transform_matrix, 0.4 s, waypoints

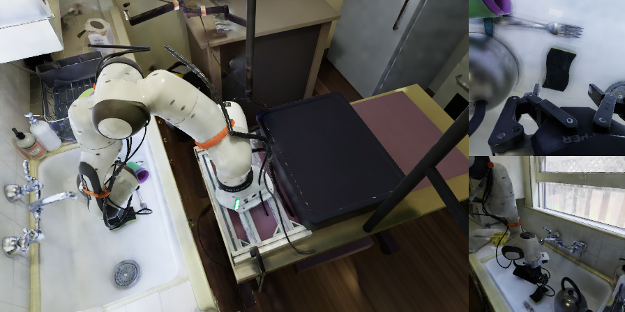R 456 -142 -54, 10 -3 -99, -31 95 -6, 81. Camera 169 523 1079, -19 -54 -82, -95 33 0
matrix: -0.944 -0.314 0.103 0.456 -0.318 0.948 -0.027 -0.142 -0.089 -0.058 -0.994 -0.054; gripper: 0.081

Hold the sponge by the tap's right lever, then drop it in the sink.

matrix: -0.950 -0.296 0.096 0.456 -0.299 0.954 -0.024 -0.140 -0.085 -0.052 -0.995 -0.051
